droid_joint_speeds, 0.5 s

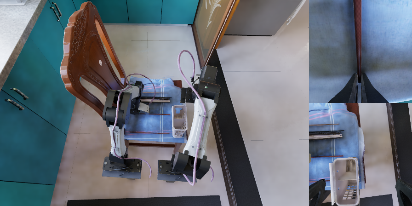R joints -13 75 90 -77 -6 -11, 282 -201 311, 46 -1 -89, -3 -100 0, 90. L joints -8 116 70 -50 -8 81, 327 126 18, -7 14 -99, -100 -1 7, 4. Camera -140 -36 970, 50 3 -87, 6 -100 0

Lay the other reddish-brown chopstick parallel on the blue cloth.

[0.00, 0.00, 0.00, 0.00, 0.00, 0.00, 0.00, 0.00, 0.05, -0.03, 0.08, 0.00, 0.00, 1.00]
